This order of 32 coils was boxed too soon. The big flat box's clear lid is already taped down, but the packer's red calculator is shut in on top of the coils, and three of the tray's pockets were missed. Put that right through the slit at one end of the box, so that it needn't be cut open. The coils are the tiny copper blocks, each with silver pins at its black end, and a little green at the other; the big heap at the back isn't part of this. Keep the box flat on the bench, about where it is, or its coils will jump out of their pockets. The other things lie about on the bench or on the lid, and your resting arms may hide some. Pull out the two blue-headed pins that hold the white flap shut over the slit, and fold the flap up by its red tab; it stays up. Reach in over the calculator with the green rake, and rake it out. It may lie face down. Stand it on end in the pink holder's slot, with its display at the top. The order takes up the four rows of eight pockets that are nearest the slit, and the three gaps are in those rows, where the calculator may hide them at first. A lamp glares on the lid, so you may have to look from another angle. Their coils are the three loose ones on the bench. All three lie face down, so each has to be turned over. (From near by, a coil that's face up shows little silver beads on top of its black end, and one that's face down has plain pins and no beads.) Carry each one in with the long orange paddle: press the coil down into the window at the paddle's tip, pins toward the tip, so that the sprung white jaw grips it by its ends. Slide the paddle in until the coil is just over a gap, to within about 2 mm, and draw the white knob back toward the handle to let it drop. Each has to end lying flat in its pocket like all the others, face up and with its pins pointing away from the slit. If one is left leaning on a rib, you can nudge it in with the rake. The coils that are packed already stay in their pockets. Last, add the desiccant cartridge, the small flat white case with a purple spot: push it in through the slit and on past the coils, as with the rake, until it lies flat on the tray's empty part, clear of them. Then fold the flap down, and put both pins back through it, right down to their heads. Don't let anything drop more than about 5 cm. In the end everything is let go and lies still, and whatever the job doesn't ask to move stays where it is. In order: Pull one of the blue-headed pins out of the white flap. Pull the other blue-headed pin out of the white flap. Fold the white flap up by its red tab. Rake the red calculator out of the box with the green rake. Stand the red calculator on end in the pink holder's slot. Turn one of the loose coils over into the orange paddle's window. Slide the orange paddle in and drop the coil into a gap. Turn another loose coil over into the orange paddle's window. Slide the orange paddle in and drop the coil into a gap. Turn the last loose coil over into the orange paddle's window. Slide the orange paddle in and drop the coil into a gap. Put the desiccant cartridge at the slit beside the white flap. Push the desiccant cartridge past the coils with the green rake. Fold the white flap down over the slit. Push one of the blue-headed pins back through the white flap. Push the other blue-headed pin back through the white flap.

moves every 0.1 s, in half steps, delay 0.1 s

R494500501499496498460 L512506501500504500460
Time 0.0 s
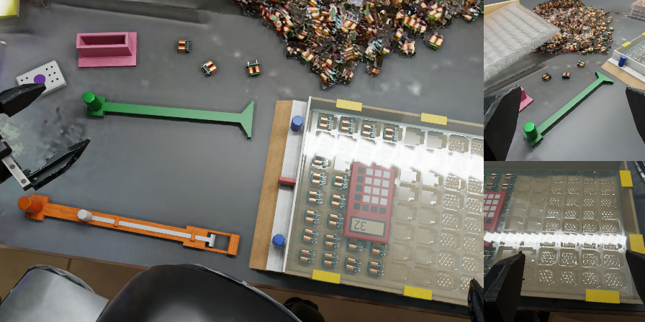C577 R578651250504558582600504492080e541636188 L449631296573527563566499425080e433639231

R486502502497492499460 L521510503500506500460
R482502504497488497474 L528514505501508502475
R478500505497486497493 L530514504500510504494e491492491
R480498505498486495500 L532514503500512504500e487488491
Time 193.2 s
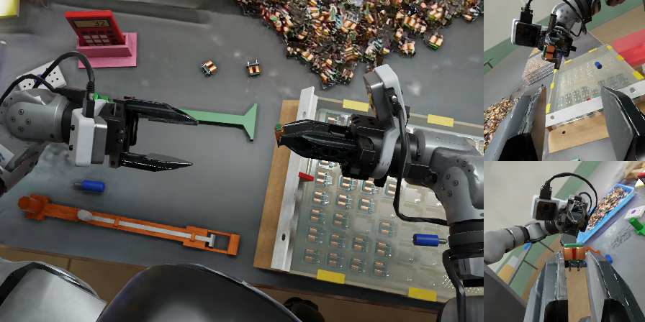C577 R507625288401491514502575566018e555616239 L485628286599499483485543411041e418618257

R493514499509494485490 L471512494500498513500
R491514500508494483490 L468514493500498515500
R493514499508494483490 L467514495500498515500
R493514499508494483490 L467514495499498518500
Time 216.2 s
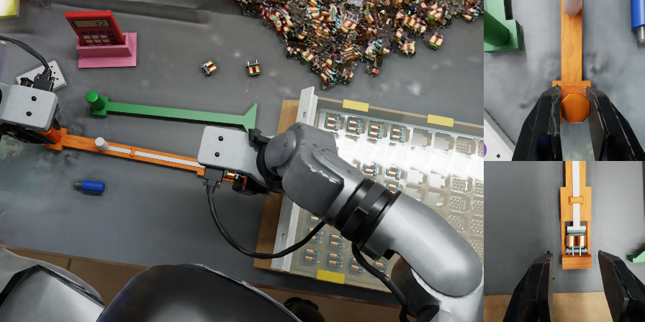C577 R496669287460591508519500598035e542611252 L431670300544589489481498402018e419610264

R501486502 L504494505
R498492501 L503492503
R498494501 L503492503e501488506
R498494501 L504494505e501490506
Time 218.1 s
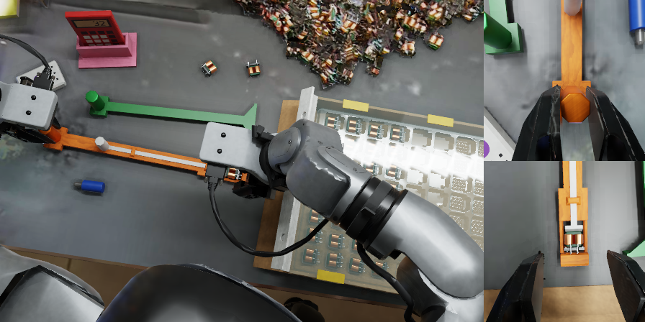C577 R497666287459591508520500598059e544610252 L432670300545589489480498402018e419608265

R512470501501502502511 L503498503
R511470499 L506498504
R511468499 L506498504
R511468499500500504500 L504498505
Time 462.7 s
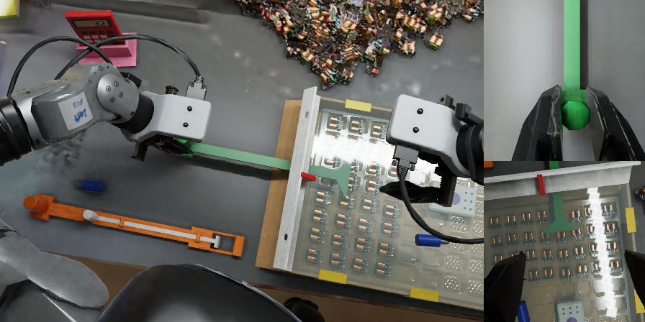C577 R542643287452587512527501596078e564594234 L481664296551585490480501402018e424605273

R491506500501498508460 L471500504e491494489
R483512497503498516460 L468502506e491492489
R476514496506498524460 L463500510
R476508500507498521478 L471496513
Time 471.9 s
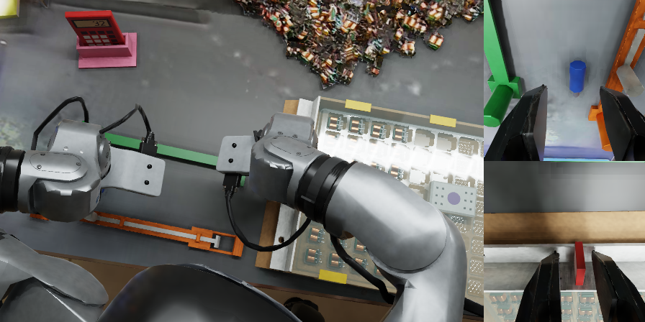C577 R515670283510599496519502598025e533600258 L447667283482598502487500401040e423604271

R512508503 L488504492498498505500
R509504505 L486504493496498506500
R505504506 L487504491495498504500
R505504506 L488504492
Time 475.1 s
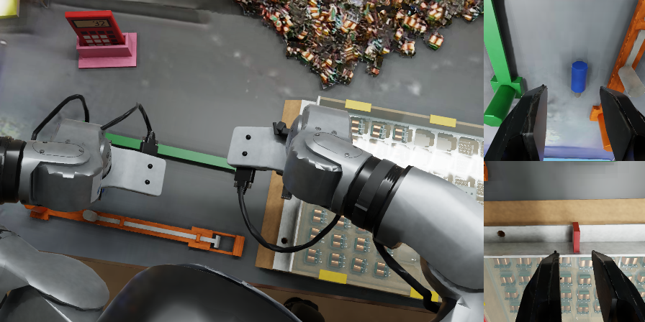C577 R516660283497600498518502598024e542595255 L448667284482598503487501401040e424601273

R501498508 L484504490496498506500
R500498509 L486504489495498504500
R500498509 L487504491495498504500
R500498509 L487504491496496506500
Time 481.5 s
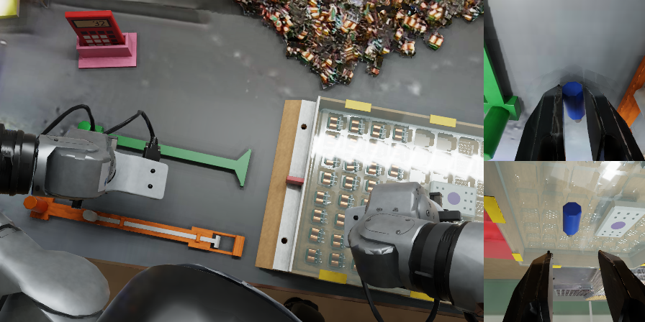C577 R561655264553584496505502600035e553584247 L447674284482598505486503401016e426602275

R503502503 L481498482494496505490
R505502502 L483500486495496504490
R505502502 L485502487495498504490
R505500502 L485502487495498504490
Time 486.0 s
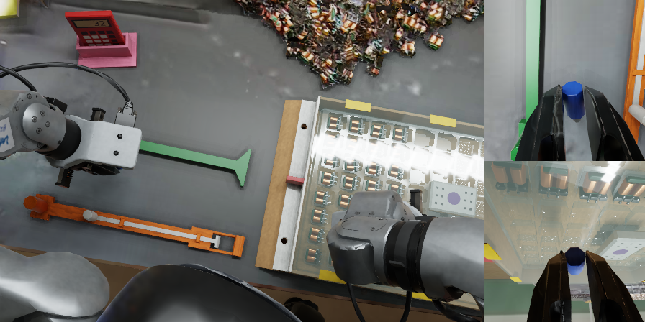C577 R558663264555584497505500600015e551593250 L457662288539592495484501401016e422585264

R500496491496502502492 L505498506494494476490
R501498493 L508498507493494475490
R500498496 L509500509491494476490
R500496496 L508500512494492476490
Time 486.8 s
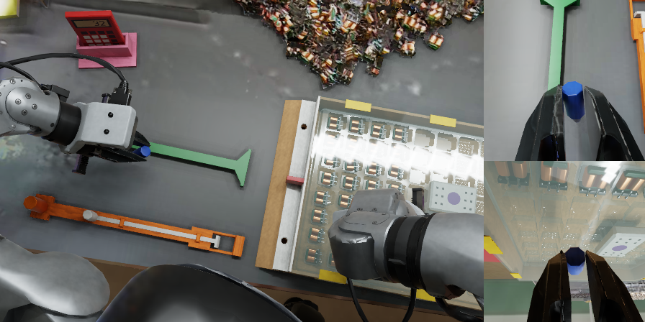C577 R558662264555584497505501600015e550590251 L467660292568573490484502401016e422592269

L510502513497490488490
Re491486504 L515504513499492487490
Re489488505 L514504516499492487490
R500502496 L515502518499492487490
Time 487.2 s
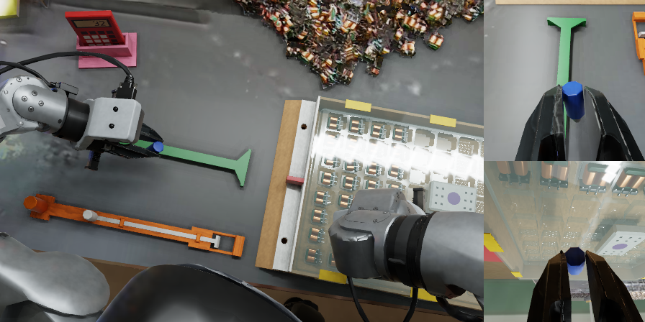C577 R558662264554584496505501600015e550589251 L471660293575566490484502401016e423595270

R498502496 L507502516499490492490
L509502516498492490490
L513502518498492490490
L517502519499492487490
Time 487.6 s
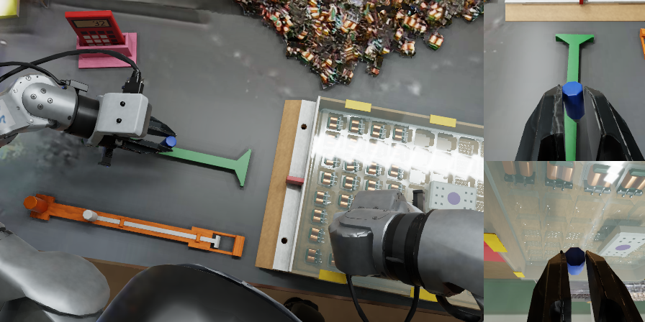C577 R558662263554584495506502600015e549589251 L476659295580559490485504401016e423598272

L515502519499492487490
L518500520499492487490
L511502519498492490490
L513502518498492490490
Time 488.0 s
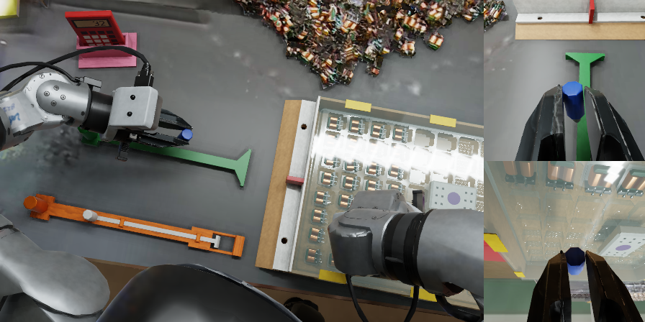C577 R558662263554584495506502600015e549588251 L481659297585552491487505401016e425602274

Re491490504 L515500519499492487490
Re489490505 L518500520500494487490
R503502497 L519500522500492487490
R504504494 L517500523499492487490
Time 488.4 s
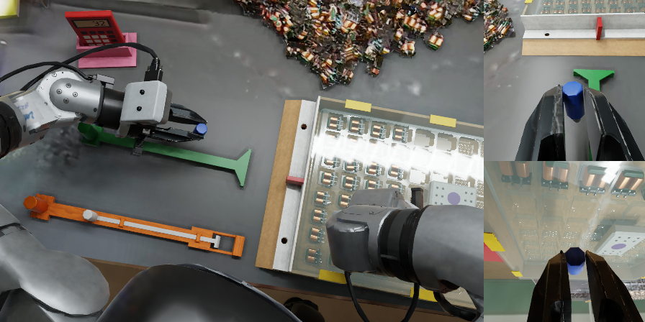C577 R558661264554584496505501600015e548587252 L486658299590544492488506401016e427606276

R501502497 L511500519499492489490
L513502518500494491490
L516502517500494491490
L521502517499494489490
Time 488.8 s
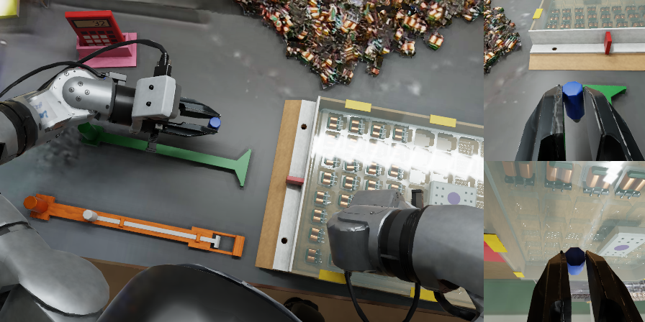C577 R558662263554584496505502600015e548587252 L491658301593536492489507401016e429611277

L522498519499492489490
L523496521501492488490
L511498519501494493490
L512498517502494495490
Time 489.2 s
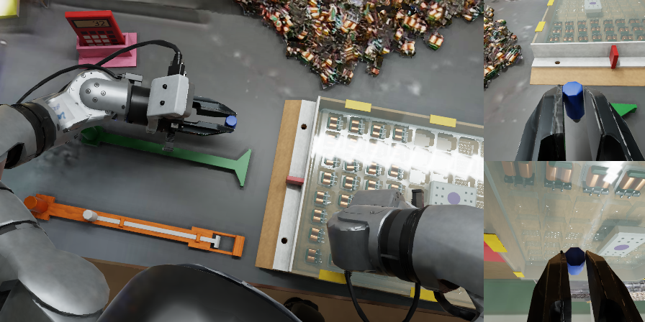C577 R558662263554584496506502600015e547587252 L496658302595530492490508401016e432614278

L517498514503494497490
L525500511502496495490
Re493492503 L526502508e508518499
Re491492504 L522504510502496499490
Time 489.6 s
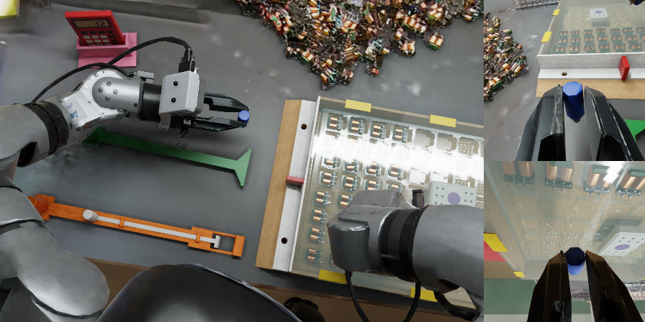C577 R558662263554584496506502600015e547587252 L501657303596526494491510401015e434617279

L523502512504496498490
L526502508
L526502508503496497490
L524500509
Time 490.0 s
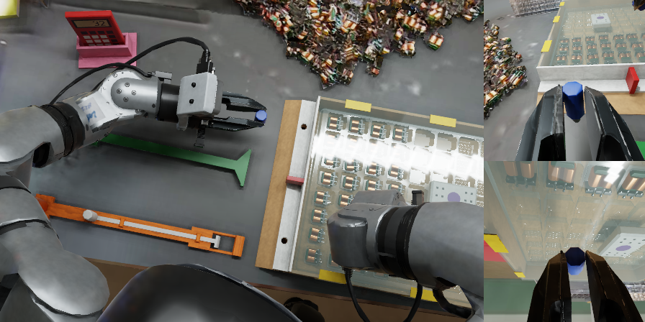C577 R558662263554584495506502600015e546586252 L507657303597523494491512401015e436620279

L525502506503496497490
L523502507
L520502506501498497490
L518502510
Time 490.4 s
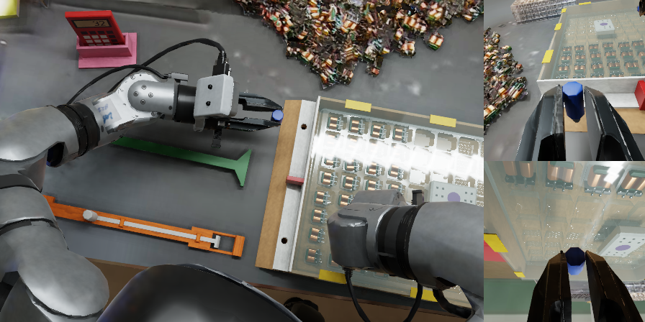C577 R558662263554584495506502600015e546586252 L512656303598521494491514401015e439621280

L515504509501496497490
L513502509
L510502508502496499490
L510500508502498499490
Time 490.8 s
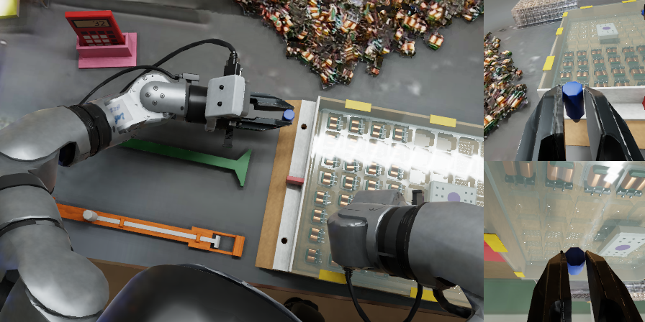C577 R558662263554584495506502600015e546586252 L516656304598519495492515401015e442623280

L510502507
L506502508
L505504506500498500490
L505506506
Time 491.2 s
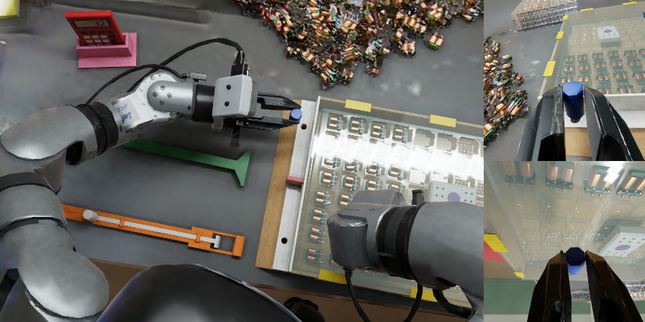C577 R558662263554584495506502600015e546586252 L518656304598518494491516402015e443624281

L507506506
L507504506
L507506506
L502506505
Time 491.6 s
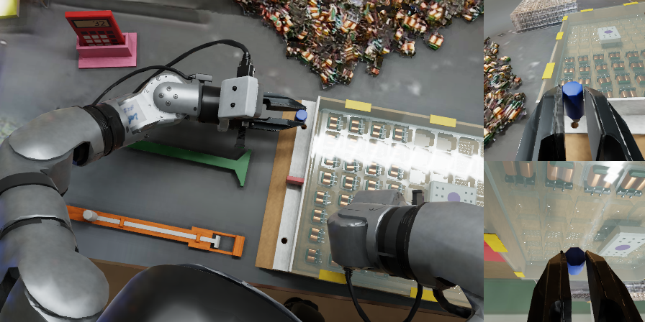C577 R558662263554584495506502600015e546586252 L520656304598517494491516402015e445625281

L502508505
L504508505
L506510504
L506510504
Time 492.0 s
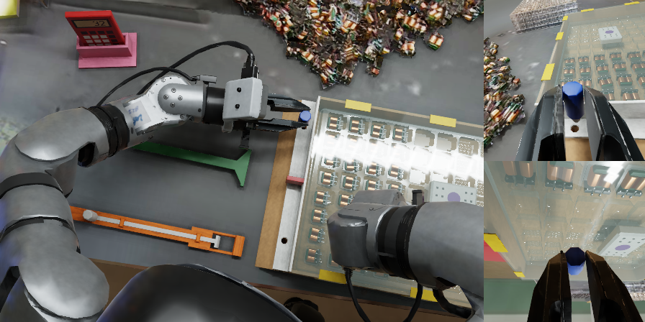C577 R558662263554584495506502600015e546586252 L521657303598517494491516402015e446625281

L504510505
L500508504
L497506503
L495504504
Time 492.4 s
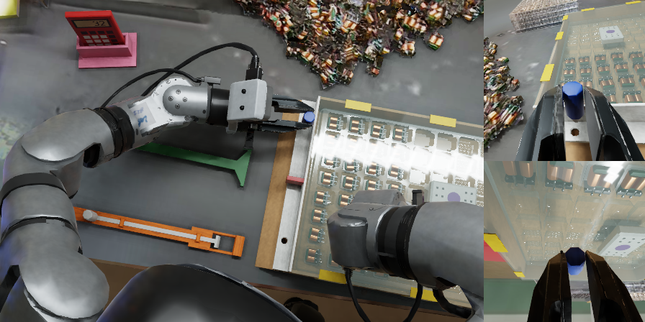C577 R558662263554584495506502600015e546586252 L522658303598517495492516402015e447626281

L495506504
L495504504
L497504503
L497504503
L497504503
L497504503
L497504503
L497504503
L497504503
L497504503
L497502503
L497500503
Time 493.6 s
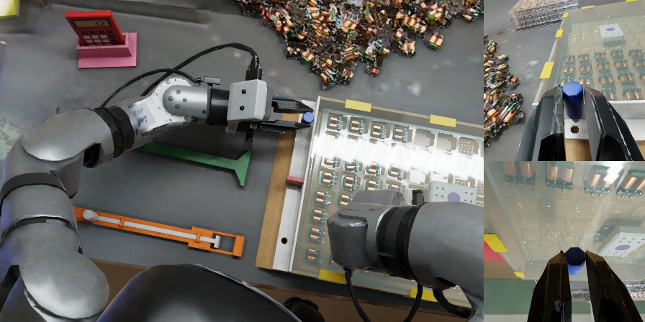C577 R558662263554584495506502600014e546586252 L522658303598518495492516402015e447626281

hold
hold
hold
hold
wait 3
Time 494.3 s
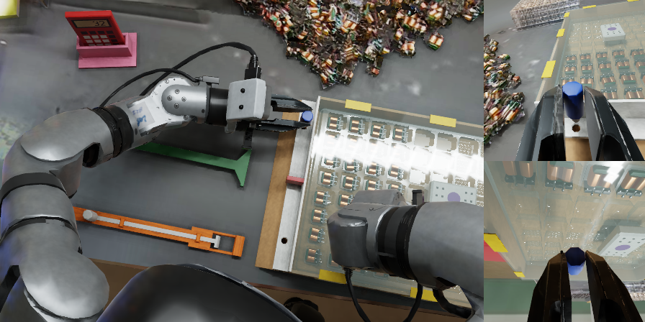C577 R558662263554584495506502600014e546586252 L522658304598518495492516402015e447626281

R500488500501500502490 L500502500
R496478502502500504490 L500504500
R495470498501502506490 L503506501
R492474493499502507490 L502508499497500499490
R480484494501502517490 L501508502
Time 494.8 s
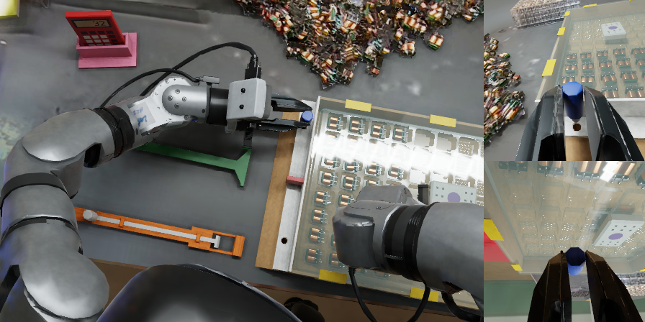C577 R559657264554584497506499600014e547582251 L522659304598518495492516402015e448626281

R467494495503504527490 L501508502
R465498496502504530490 L501510502
R462500498503502531490 L498510501497500499490
R459500501504502533490 L498512501
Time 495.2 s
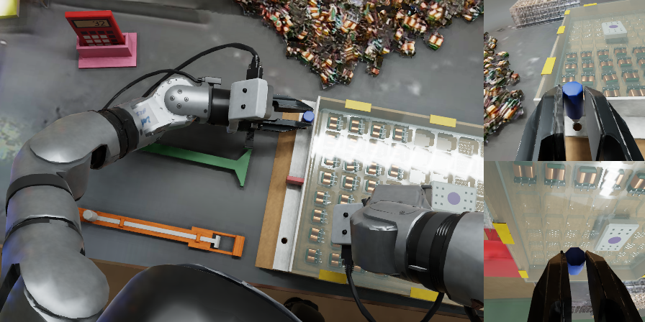C577 R555656264542591497509499600014e550578247 L522660304598518495492515401015e449627281

R461498502505502531490 L498510501496498500490
R460498503506502532490 L500506500
R459496501506502532490 L499504498
R461496502505502531490 L499504498
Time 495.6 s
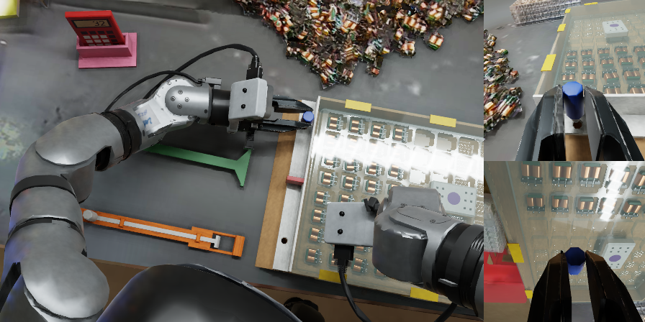C577 R549656263525597499512498599014e554577243 L522661305598518495493514401015e450628280

R459498501505502531490 L499504498
R456498500507502534490 L497504499
R459498501506502532490 L497504499
R459496501506502532490 L497504499
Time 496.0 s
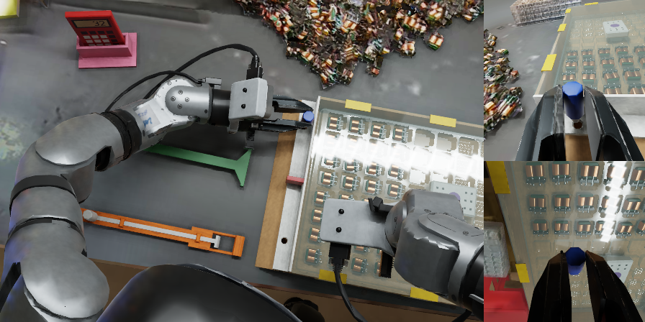C577 R544655263507600503516496599014e558577238 L522661305598517495493513401015e450628280

R457496502506502532490e524520471 L499504498
R459496501506502532490e522520472 L499504498
R458494504508502532490 L499504498
R458490508510500533490 L499504498
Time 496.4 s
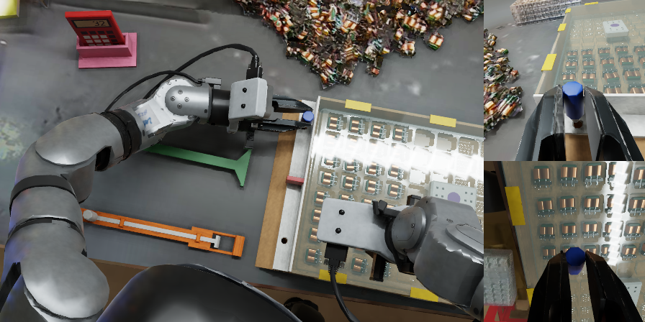C577 R538655263489599505520498598014e562579233 L522661305598518495493513401015e450628280

R461492507508502532490
R459492506508502532490
R457490506509502533490
R463490506508502532490
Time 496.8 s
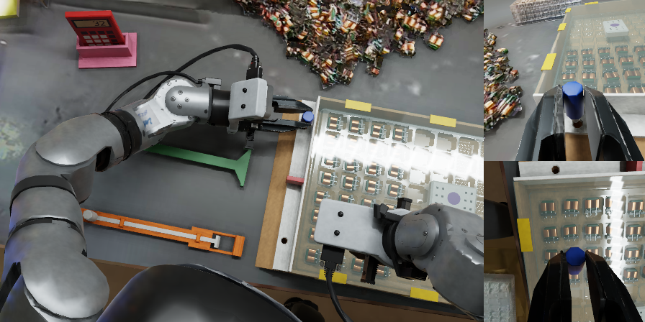C577 R532655263472596508522498598014e565582229 L522661305598518495493513401015e450628280

R461488507508504532490
R459488507509504533490
R461488507508504532490
R462488508510504533490
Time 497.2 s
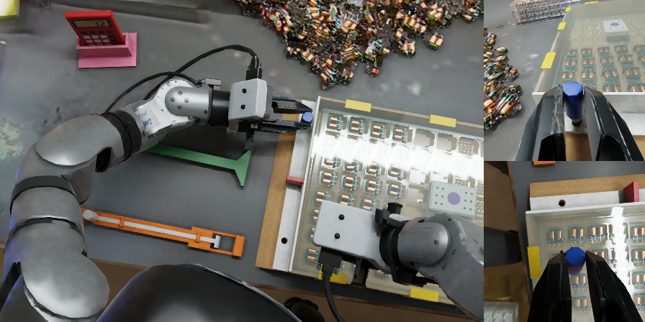C577 R526654262456589511525500597014e566584226 L522662305598518496493513401015e450629280

R462486508510504533490
R464486508510504531490
R462484508510504533490
R462484508509506535490e509534485
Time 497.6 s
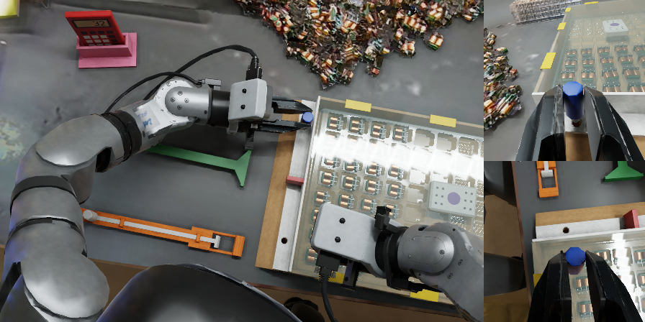C577 R520654263441579516527501596014e568588224 L522662305598518495493513401015e450629280

R467484509508506532490
R468482512511504528490
R470482511511504528490
R466484507509504529490
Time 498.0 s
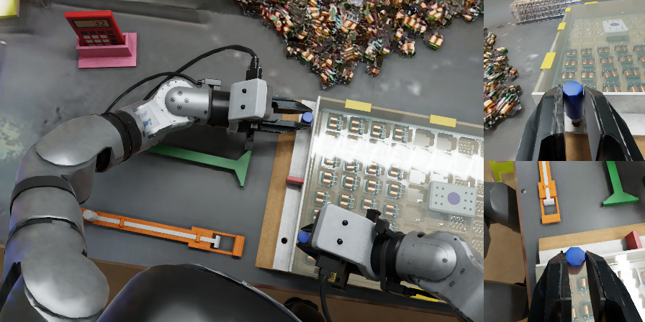C577 R515653263429568521531503595014e569593222 L522662305598518495493513401015e450629280

R473484508508502523490
R479492507507502516490
R485500505507502515490
R486506504506500513490
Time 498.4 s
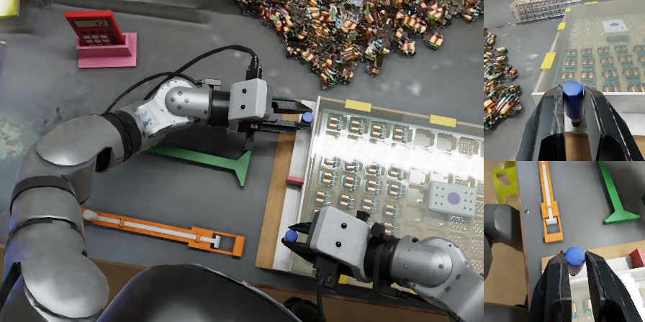C577 R512653264422558524532504595014e569597222 L522662305598518495493513401015e450629280

R489502505504500509490
R493502503504500505490
R496504502
R496506500
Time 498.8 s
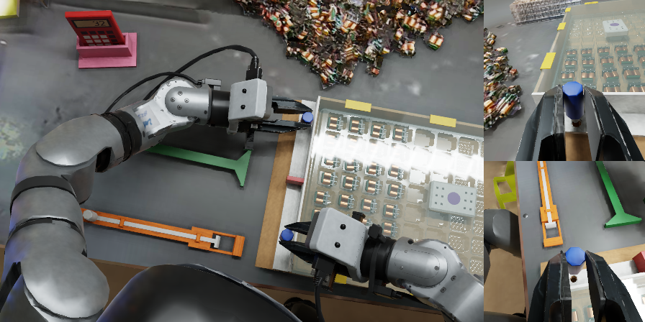C577 R511655264421555525533504594014e569599222 L522662305598518495493513401015e450629280

R496506500
R495506498
R496506500
R496506500
